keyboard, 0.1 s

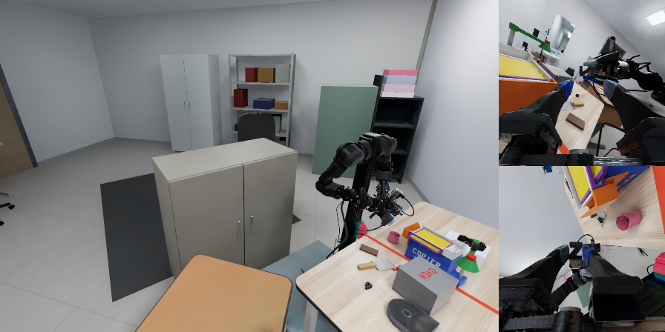R 694 630 948, 92 37 15, -39 89 23, 21. L 712 644 1000, -29 -34 -89, -77 -47 43, 51. Camera 843, 0 39 92, 100 0 0

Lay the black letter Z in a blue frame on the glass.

R> w1 x7
